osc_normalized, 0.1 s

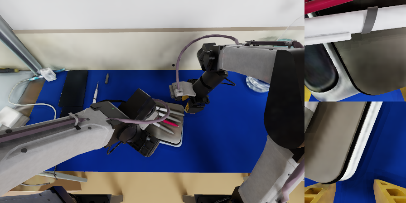R 338 -124 18, -9 37 -92, 98 18 -3, 42. L 214 48 14, 16 -16 -97, -60 -80 3, 94. Camera 52 0 555, 48 0 -88, 0 -100 0

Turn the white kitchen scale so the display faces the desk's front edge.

[0.022, -0.006, -0.003, -0.001, -0.003, 0.051, 0.11, -0.013, -0.039, 0.001, 0.001, -0.005, 0.065, -1.00]
